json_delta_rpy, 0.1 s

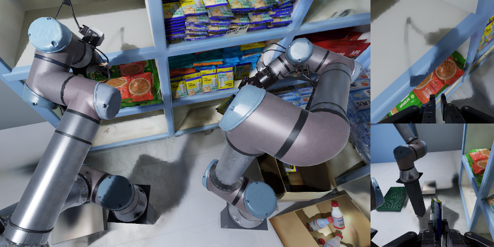R 391 -191 583, -33 70 -63, 93 34 -11, 17. L 375 316 752, 47 1 -88, -43 -87 -24, 12. Camera -155 -2 1346, 48 3 -87, 5 -100 0

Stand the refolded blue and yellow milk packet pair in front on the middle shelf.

{"right": {"position": {"x": 10.4, "y": -6.0, "z": -11.1}, "rotation": {"roll": -2.4, "pitch": -1.9, "yaw": -0.1}, "grip": 0.00}, "left": {"position": {"x": 0.3, "y": -0.1, "z": 0.4}}}
